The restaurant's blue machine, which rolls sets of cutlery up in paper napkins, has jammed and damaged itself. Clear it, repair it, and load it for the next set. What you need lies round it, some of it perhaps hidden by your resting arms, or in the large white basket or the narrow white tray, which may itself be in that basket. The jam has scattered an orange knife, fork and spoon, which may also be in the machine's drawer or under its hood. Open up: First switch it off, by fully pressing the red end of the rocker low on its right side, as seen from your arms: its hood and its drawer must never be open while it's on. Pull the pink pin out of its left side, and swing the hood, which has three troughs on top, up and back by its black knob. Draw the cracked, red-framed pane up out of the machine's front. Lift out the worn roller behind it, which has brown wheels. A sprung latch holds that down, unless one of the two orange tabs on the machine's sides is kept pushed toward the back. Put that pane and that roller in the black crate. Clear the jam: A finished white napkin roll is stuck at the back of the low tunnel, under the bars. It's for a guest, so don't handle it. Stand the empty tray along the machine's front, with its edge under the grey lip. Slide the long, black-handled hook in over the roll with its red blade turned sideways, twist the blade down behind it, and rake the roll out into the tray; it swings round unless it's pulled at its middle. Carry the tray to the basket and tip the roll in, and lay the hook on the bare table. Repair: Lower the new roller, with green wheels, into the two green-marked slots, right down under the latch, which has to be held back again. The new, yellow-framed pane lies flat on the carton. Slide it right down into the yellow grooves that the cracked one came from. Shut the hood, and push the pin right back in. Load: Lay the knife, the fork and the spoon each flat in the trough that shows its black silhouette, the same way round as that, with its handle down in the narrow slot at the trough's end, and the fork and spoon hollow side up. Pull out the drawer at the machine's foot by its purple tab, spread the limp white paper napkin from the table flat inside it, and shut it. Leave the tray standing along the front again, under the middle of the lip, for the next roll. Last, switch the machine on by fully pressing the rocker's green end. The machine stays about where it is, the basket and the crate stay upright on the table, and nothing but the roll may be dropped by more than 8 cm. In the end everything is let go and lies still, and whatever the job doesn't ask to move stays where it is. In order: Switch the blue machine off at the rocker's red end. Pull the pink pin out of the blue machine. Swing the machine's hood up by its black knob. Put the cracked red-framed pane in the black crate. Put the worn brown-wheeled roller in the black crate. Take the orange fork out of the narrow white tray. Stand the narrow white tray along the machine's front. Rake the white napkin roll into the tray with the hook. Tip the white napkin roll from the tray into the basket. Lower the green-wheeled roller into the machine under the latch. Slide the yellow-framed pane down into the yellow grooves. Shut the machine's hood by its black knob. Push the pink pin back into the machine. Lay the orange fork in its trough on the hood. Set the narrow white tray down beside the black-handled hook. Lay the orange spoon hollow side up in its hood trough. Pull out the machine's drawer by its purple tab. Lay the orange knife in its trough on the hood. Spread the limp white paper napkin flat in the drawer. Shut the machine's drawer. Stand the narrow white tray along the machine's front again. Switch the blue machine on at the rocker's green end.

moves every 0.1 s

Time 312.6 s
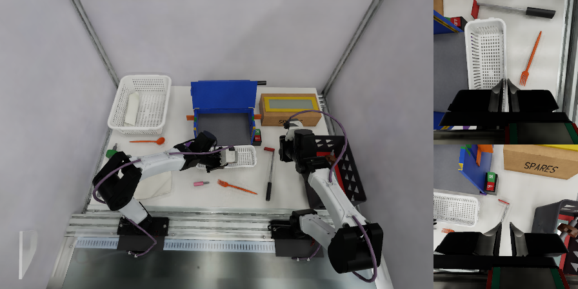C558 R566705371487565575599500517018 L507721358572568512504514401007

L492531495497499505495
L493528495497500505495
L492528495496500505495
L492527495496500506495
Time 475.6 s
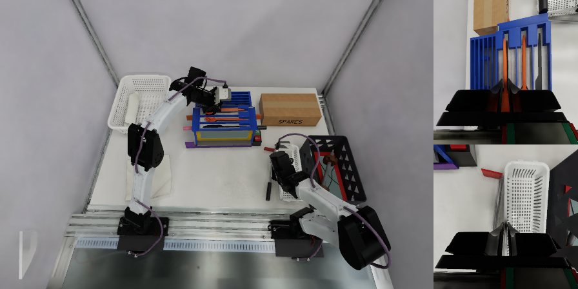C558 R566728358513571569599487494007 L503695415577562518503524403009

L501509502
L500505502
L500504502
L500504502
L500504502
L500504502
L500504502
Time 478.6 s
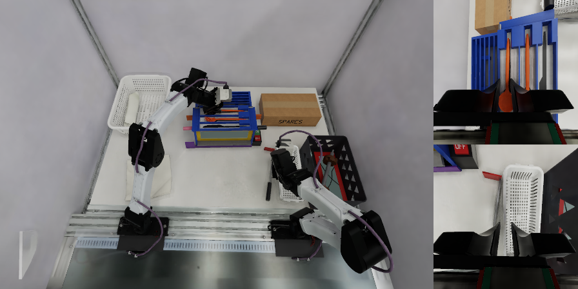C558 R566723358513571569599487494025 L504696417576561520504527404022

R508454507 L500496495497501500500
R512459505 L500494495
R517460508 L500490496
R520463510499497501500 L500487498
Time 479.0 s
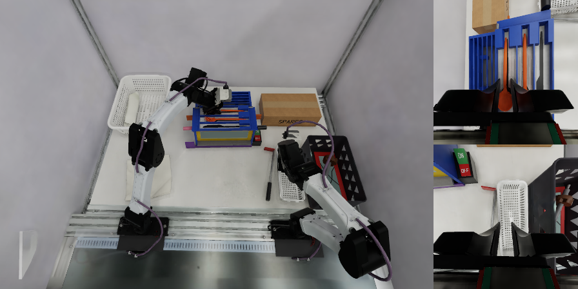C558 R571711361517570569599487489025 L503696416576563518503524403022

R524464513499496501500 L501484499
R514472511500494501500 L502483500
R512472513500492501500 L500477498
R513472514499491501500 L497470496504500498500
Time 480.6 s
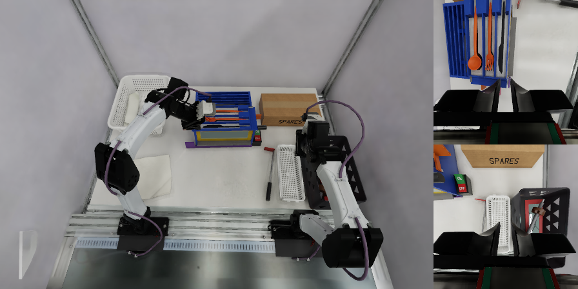C558 R584696368513571569599488494025 L481689388565574519510517402022

L466482489516496490500
L469485490517498488500
L474489495517500486500
L478494498518502484500
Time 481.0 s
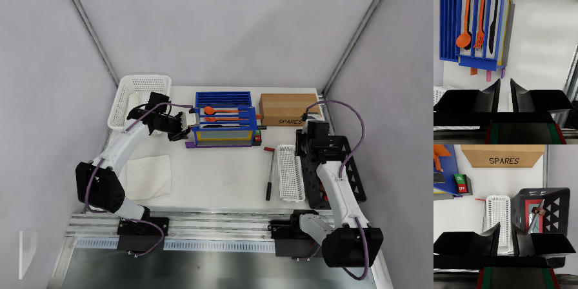C558 R584696368513571569599488494025 L468694380568569526518519403022

L481497500518503484500
L485504507518504485500
L489506513519505485500
L492508518519506486500
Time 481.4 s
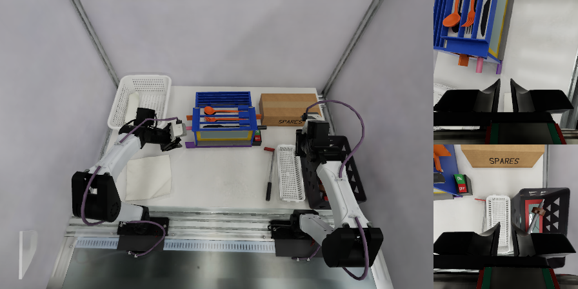C558 R584696368513571569599488494025 L461703377574561528522518404022

L493511521519506488500
L495513525519506489500
L496517527518506490500
L495520527517505490500
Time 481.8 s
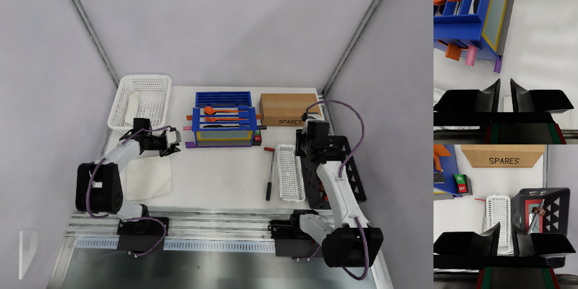C558 R584696368513571569599488494025 L458714378580553529522519405022

L495518528517505491500
L495515527517505491500
L497504525517504493500
L499493521517504495500
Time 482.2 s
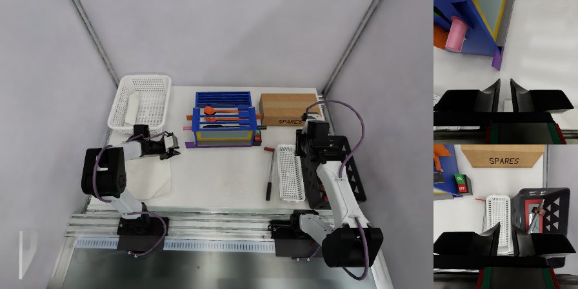C558 R584696368513571569599488494025 L455727381584546530523520405022

L501483518516503497500
L507483519514503498500
L512488518512502498500
L517492518510502498500
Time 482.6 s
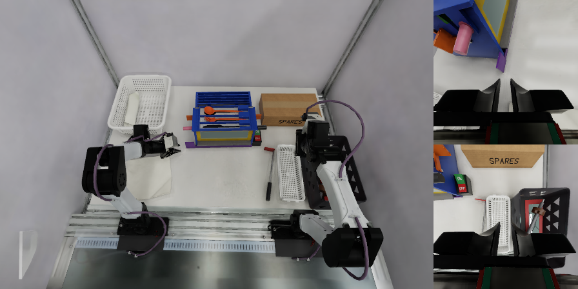C558 R584696368513571569599488494025 L456726384584543532522526406022

L518494516508502498500
L516493517508501499500
L509490517508500500500
L507491516508499500500
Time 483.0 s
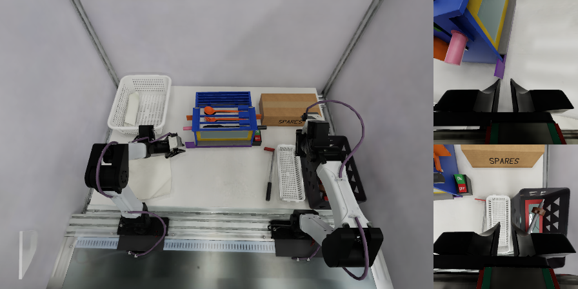C558 R584696368513571569599488494025 L461728385586541530521526406022

L507492516507499501500
L508494516507499501500
L509495516507499501500
L508493517507499501500
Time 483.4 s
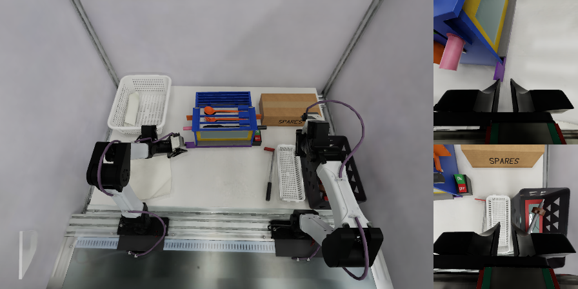C558 R584696368513571569599488494025 L463729385586541530520526405022

L505492516507498501500
L502489516508498501500
L501488516508498501500
L500488516509499501500
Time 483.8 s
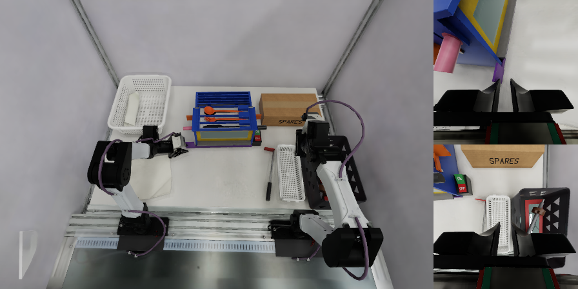C558 R584696368513571569599488494025 L464729385586541529521524405022

L500488516509499501500
L500488516509499501500
L500488515509499501500
L500489515509499501500
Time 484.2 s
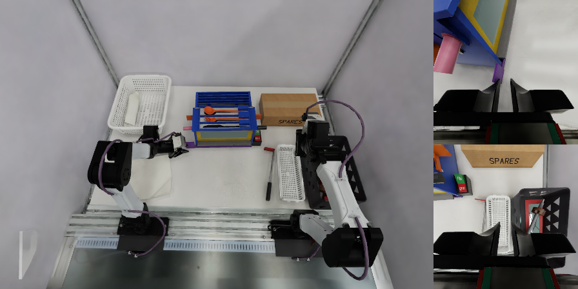C558 R584696368513571569599488494025 L464729385586541530521524405022

L499489515509499501500
L499489515509499501500
L498489514509500501500
L498489514509500501500
L495487512509499501500
L491485510509499501500
L488484507509499501500
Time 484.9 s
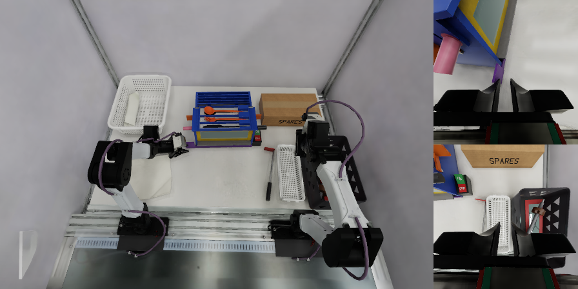C558 R584696368513571569599488494025 L465729385586542530521523405022

L486482504509499501500
L484481503509499501500
L483482501508499501500
L486487501507499501500
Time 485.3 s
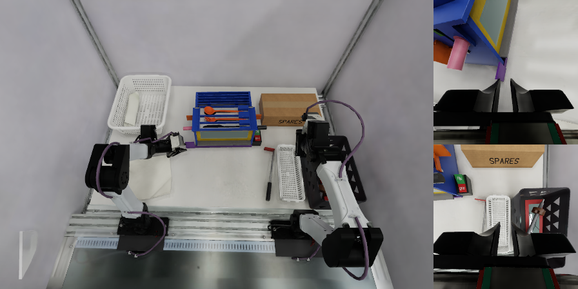C558 R584696368513571569599488494025 L463727385586541532522527406022

L488489503505500500509
L489491504504500500509
L490494501500500500506
L493494500
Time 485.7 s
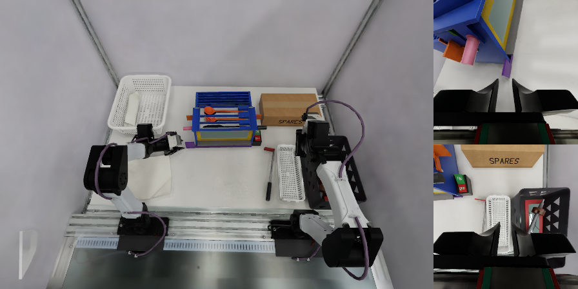C558 R584696368513571569599488494025 L459725388584540536523534409030

L495495497
L497498494496501498500
L497500491495501498500
L498500491495501498500
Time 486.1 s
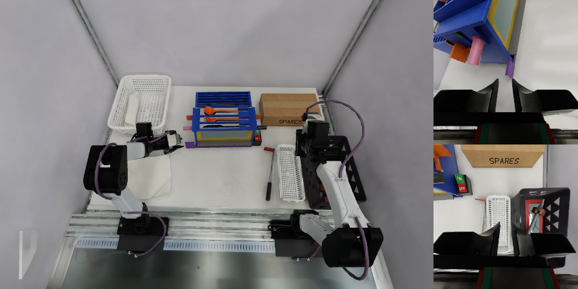C558 R584696368513571569599488494025 L459724390584539537523536410030

L498500491495501498500
L499500491495501498500
L501499491495502498500
L502498493496502498500
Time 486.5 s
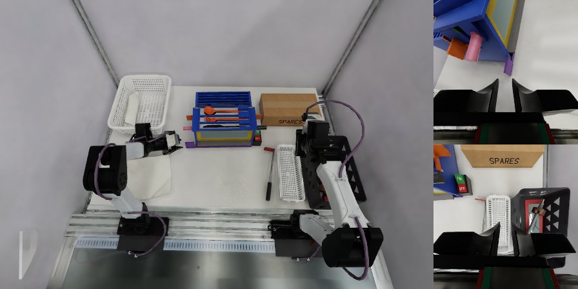C558 R584696368513571569599488494025 L458724388584540536523533409030

L502498495498502498500
L502499497
hold
hold
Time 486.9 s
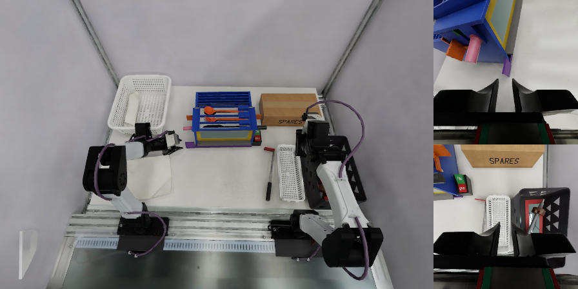C558 R584696368513571569599488494025 L458723387585539534522532408030

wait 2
L501502502
L503502504
L506504506
L510505508
L512507509
L513510507
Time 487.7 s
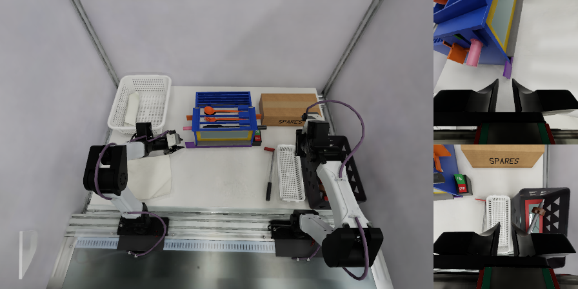C558 R584696368513571569599488494025 L460723388586538534522533408030

L511511507
L509511507499498502500
L509512506498497502500
L509514506498497502500
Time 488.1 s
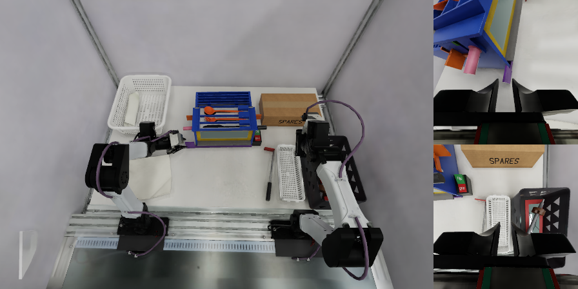C558 R584696368513571569599488494025 L463723389587537533521533408030

L506514505498497502500
L503514505498496502500
L501513504498496503500
L501512503497497503500
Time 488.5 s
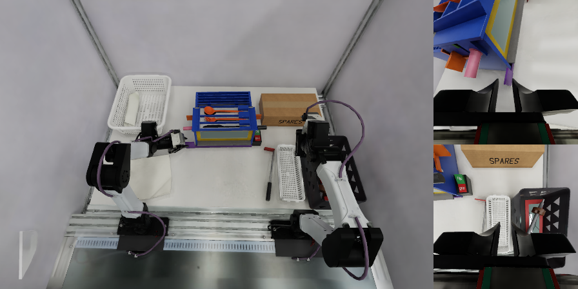C558 R584696368513571569599488494025 L464723390587537534521534408030

L501513501497497503500
L500513501497497502500
L500512501497497502500
L499508500498498501500
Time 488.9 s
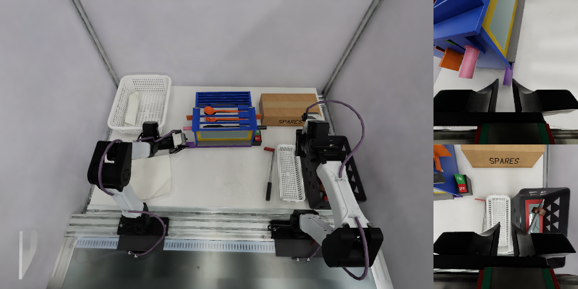C558 R584696368513571569599488494025 L465726391585539535522532408030

L499505499
L500502498
L500502497
L500502497
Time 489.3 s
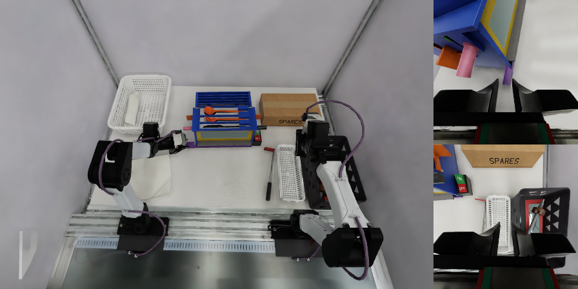C558 R584696368513571569599488494025 L464727391585539535523532408030

hold
hold
hold
hold
L501499500500501500470
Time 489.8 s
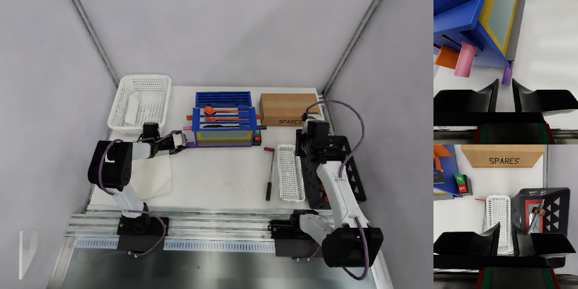C558 R584696368513571569599488494025 L464727390585540535523532408024

L500499500500501500470
L501499500500501500482
L501500500500501500487
L501500500500501500486
L501499500500501500486
L501500493
L501500487
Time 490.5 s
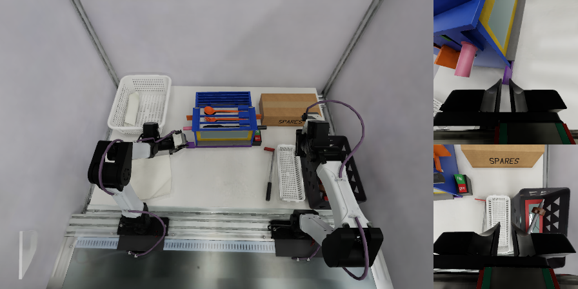C558 R584696368513571569599488494025 L464727390585539535523532408015

L502500477499501501490
L502500470498501501490
L503500462494503503490
L503500458490504505490
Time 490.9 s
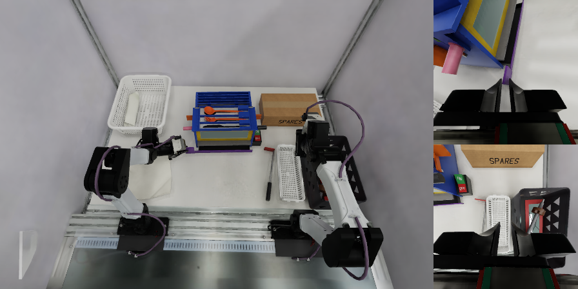C558 R584696368513571569599488494025 L465727382585541533523529407014

L504501453486505507490
L504501449486507508490
L504501446487508507488
L505501445487509507489
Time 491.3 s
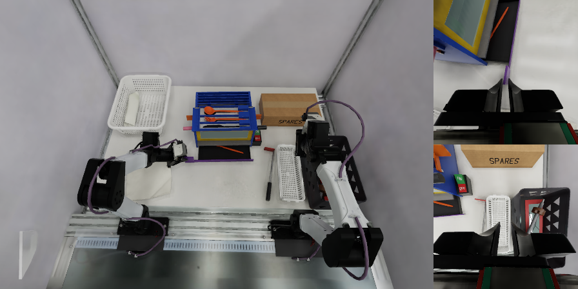C558 R584696368513571569599488494025 L465727369583550525519516403011

L505501444488509506490
L506501445489509505491
L506501444489510504492
L506501444490510504493
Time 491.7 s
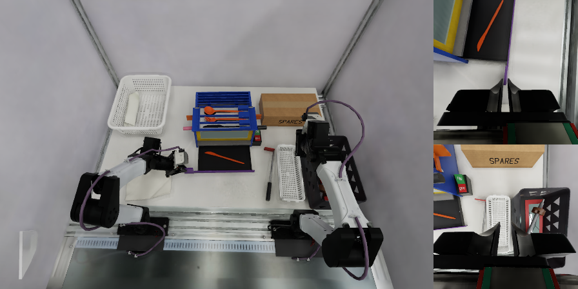C558 R584696368513571569599488494025 L465727355581557515514507401008

L506500458492508502493
L506500460493507501494
L506500464494506500494
L506500468494506500494
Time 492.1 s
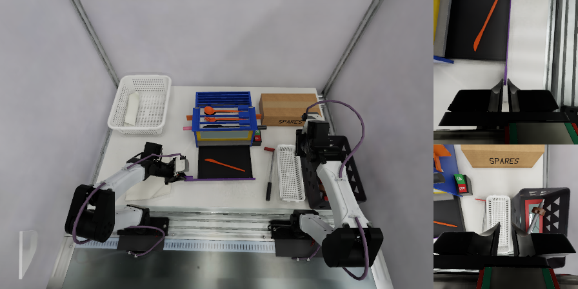C558 R584696368513571569599488494025 L466727347580560510510503401007

L506500469495505499495
L506500473495504499495
L506500473496503498495
L506500477496503498495
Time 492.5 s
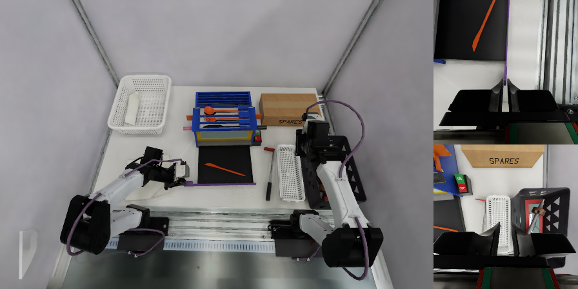C558 R584696368513571569599488494025 L466727341579561508509502400006

L505500480496503498495
L505500482496503498495
L505500481496503498495
L505500479496503498495
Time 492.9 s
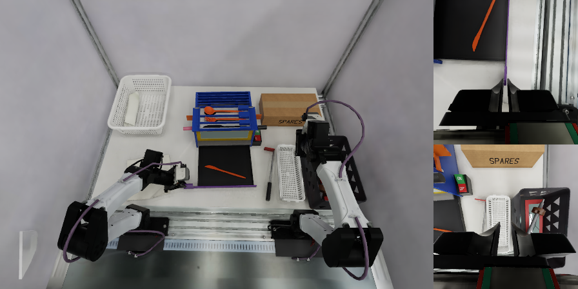C558 R584696368513571569599488494025 L466727339579561508509502400006

L505500479496503498495
L505500482496503498495
L505500486496503498495
L505500489496503498495
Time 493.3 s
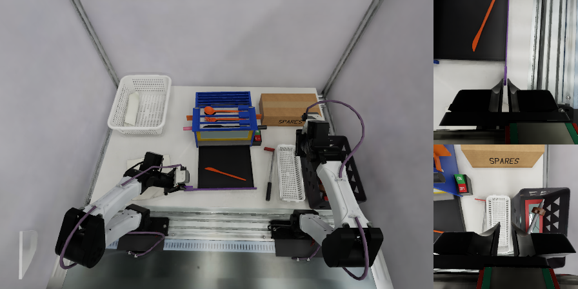C558 R584696368513571569599488494025 L466727336579561508508502400006

L504500490496503498495
L504500490496503498495
L505500490496503498495
L505499490496503498495
L505499490496503498495
L504499490496503498495
L504499490496503498520
L505499490496503498521
L504499490496503498518
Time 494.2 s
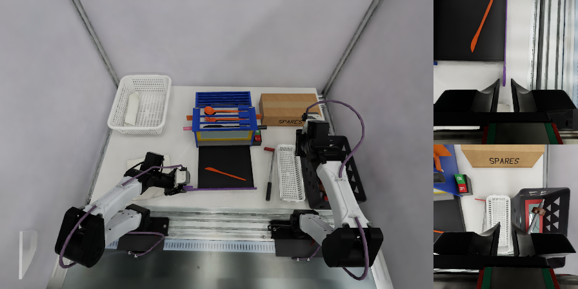C558 R584696368513571569599488494025 L467727335579561506507502400025

L503499492497502498500
L502499494497501498500
L501500495
L500500496
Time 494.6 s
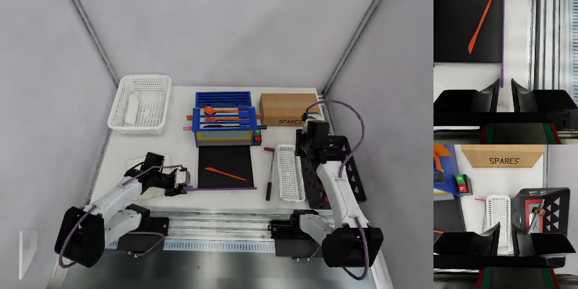C558 R584696368513571569599488494025 L468727334580560504506499400026

L500491497
L500483499
L501472501
L503462504
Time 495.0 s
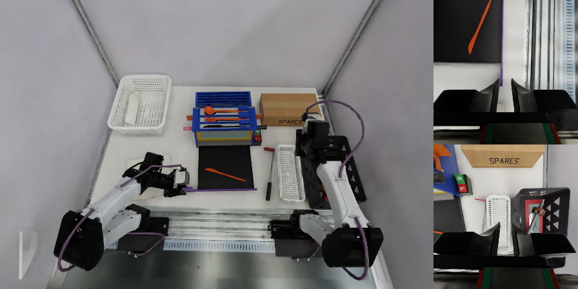C558 R584696368513571569599488494025 L468723333580560503506498400026

L513460510501502505500
L522464514501504509500
L531477520501506512505
L532491527501504514505
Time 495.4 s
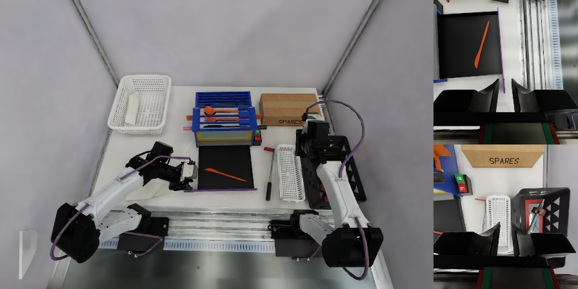C558 R584696368513571569599488494025 L475713333579561496496498400027

L525499528503501513500
L527500532506502508500
L531497537509504503500
L536498540509506500500
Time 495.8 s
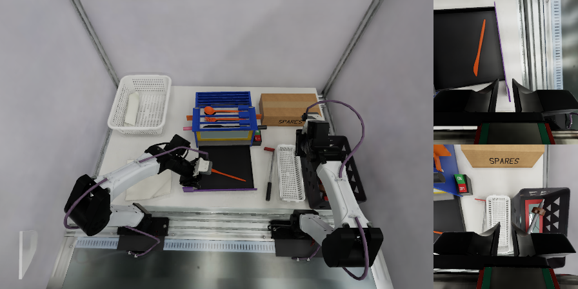C558 R584696368513571569599488494025 L484716338570570485489489401030

L540502541509507497500
L541502540510509494500
L541500538510510492500
L534495531510508492500
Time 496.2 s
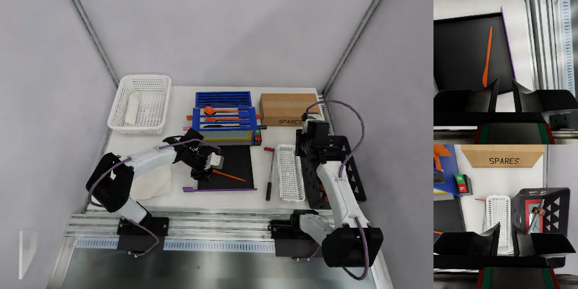C558 R584696368513571569599488494025 L494721346569570480483488402030

L531493527510508491506
L528492523509508492506
L528492524508507492500
L526494523508507493500
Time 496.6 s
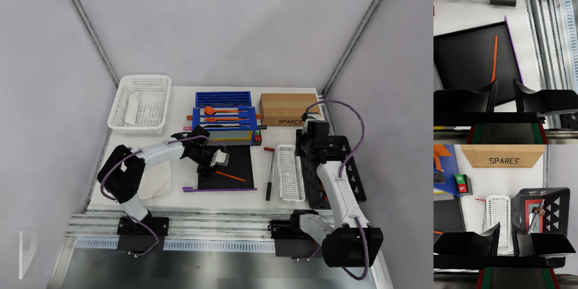C558 R584696368513571569599488494025 L499722349570567476477490403036

L522493520508506493500
L520492518508505493500
L519492517508505494500
L518492517507505494500
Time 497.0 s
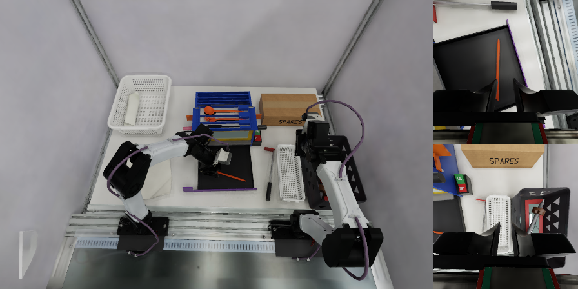C558 R584696368513571569599488494025 L503723351571566474473491404036

L518493518507505494500
L516493516507504494500
L513493514506503495500
L511491513507502496500
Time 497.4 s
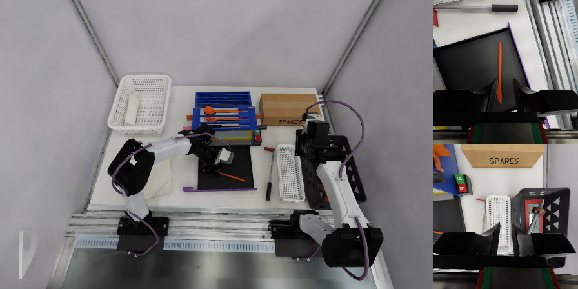C558 R584696368513571569599488494025 L504724352571565473471491405036

L511490513507502496500
L510490513507502496500
L510491513507502496500
L509491512507502496500
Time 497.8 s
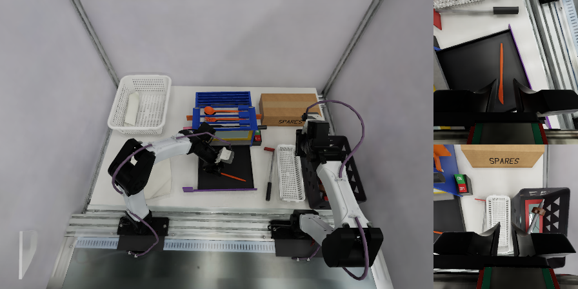C558 R584696368513571569599488494025 L506723353572565473470493405036

L508493510506501497500
L505496507504501498500
L503498504
L501500503
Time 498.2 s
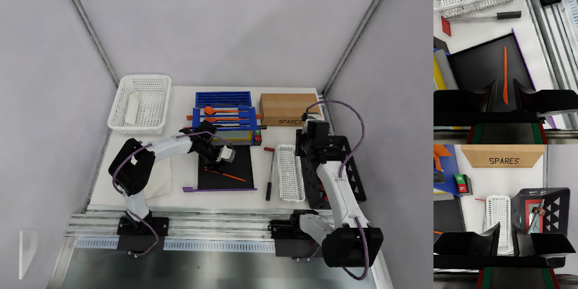C558 R584696368513571569599488494025 L507721355573564475469498405036

hold
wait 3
L499505500
L499509499
L499516499500498500500
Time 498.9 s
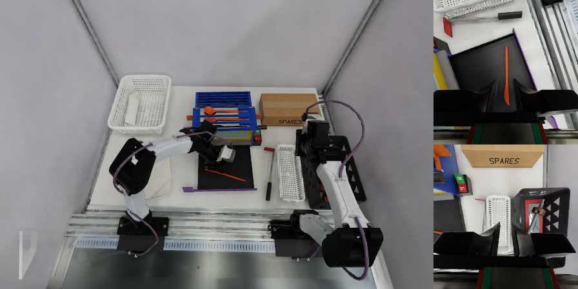C558 R584696368513571569599488494025 L508722356573563476469500405036

L498522497
L497527495498498502500
L497527495497498502500
L497520495498497502500
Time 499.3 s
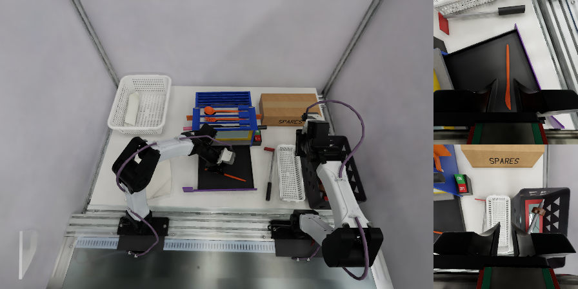C558 R584696368513571569599488494025 L508727356574563476469501405036

L497517495498497502500
L497515495498498502500
L497515497498498502500
L495518496497498503500
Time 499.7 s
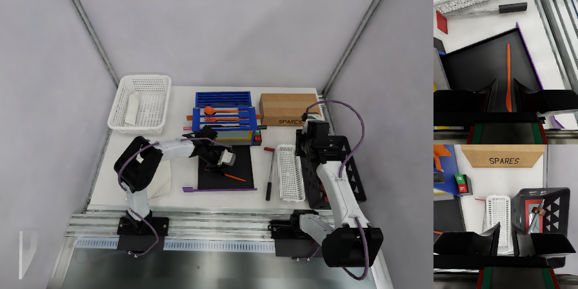C558 R584696368513571569599488494025 L509730357575562477469502405036

L495518495497498503500
L494518495497498503500
L494515495497498503500
L494512494497498503500
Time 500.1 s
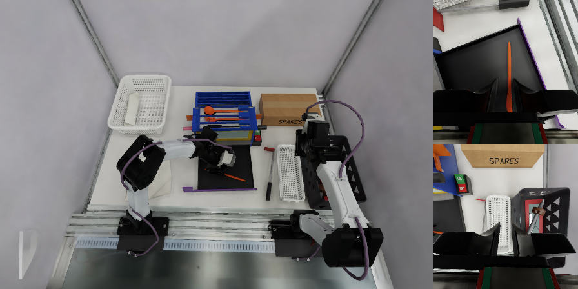C558 R584696368513571569599488494025 L510732357574562477469501405036

L494510494497498503500
L493509494497498503500
L493509493497498503500
L493509493497498503500
